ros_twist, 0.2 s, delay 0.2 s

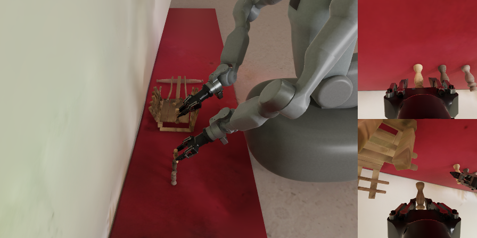R 523 -59 146, 76 44 -48, -50 86 -1, 20. L 529 109 39, 78 7 -62, -10 100 -1, 49. Camera 485 1060 920, 2 -81 -58, -100 -3 0

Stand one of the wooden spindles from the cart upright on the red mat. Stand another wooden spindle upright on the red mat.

right_twist: {linear: {x: 0.000, y: 0.000, z: 0.000}, angular: {x: 0.00, y: 0.00, z: 0.00}}
right_gripper: {position: 0.000}
left_twist: {linear: {x: -0.084, y: 0.009, z: 0.112}, angular: {x: 0.00, y: 0.00, z: 0.00}}
left_gripper: {position: 0.050}
